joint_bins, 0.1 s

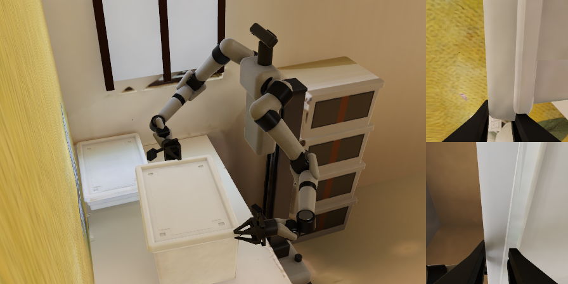R joints -31 30 -49 -80 99 57 -39, 383 66 281, -12 99 0, 1 1 -100, 20. L joints 29 36 60 -84 -52 -69 4, 316 531 281, 98 -19 -9, -9 1 -100, 21. Camera 756 1497 1381, -28 -78 -56, -94 34 0

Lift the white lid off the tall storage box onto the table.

127 128 128 128 128 128 128 0 128 128 128 128 128 128 128 0
